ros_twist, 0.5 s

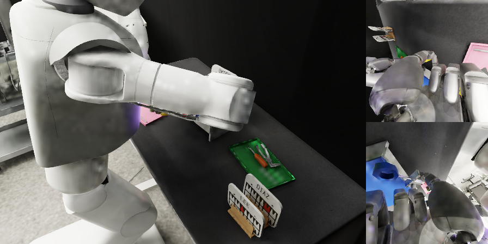R 366 -35 113, -9 8 -99, -78 -63 2, 15, tips -47 -81 194, -45 -104 194, -30 -74 98, -9 -79 96, 11 -86 85. L 271 65 101, -27 -53 -81, 60 56 -56, 0, tips -41 91 187, -44 98 190, -25 80 101, -5 81 94, 14 86 83. Camera -126 -782 819, 40 66 -63, 86 -52 0

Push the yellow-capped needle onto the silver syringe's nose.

right_twist: {linear: {x: 0.001, y: -0.001, z: -0.001}, angular: {x: 0.00, y: 0.00, z: 0.00}}
right_gripper: {position: 0.000}
right_thumb: {thumb_x: 0.000, thumb_y: 0.000, thumb_z: 0.000}
right_index: {index_x: 0.000, index_y: 0.000, index_z: 0.000}
right_middle: {middle_x: 0.000, middle_y: 0.000, middle_z: 0.000}
right_ring: {ring_x: 0.000, ring_y: 0.000, ring_z: 0.000}
right_little: {little_x: 0.000, little_y: 0.000, little_z: 0.000}
left_twist: {linear: {x: 0.012, y: 0.000, z: 0.009}, angular: {x: 0.00, y: -0.01, z: 0.00}}
left_gripper: {position: 0.000}
left_thumb: {thumb_x: 0.000, thumb_y: 0.000, thumb_z: 0.000}
left_index: {index_x: 0.000, index_y: 0.000, index_z: 0.000}
left_middle: {middle_x: 0.000, middle_y: 0.000, middle_z: 0.000}
left_ring: {ring_x: 0.000, ring_y: 0.000, ring_z: 0.000}
left_little: {little_x: 0.000, little_y: 0.000, little_z: 0.000}
